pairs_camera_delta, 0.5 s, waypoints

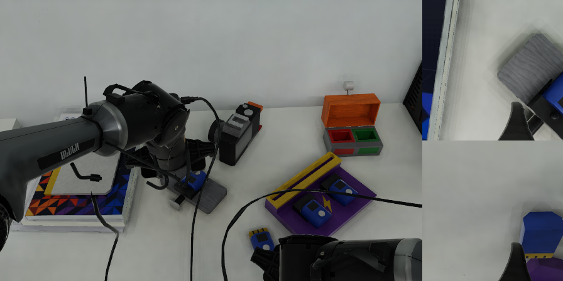R 134 205 511, 21 39 90, -87 -35 35, 53. L -64 50 639, 3 39 92, 99 -14 3, 54. Camera 581, -4 -67 -74

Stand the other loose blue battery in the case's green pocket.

R: position x=+6 y=+8 z=+19 rotation rx=-0.2 ry=+0.4 rz=-0.3 grip=+1 | L: position x=+0 y=+0 z=+0 grip=+1
